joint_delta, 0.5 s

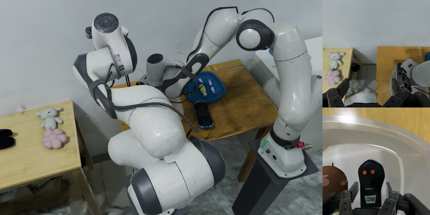R joints 30 36 20 -114 -21 145 -19, 381 160 21, -1 0 -100, 99 -12 -1, 60. L joints 5 -65 6 -162 1 126 7, 354 361 413, 50 0 -87, 2 -100 1, 87. Camera -513 416 1164, 61 -19 -77, -30 -95 0

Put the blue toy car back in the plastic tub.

R482419527473541451546501 L500500500500500500500501
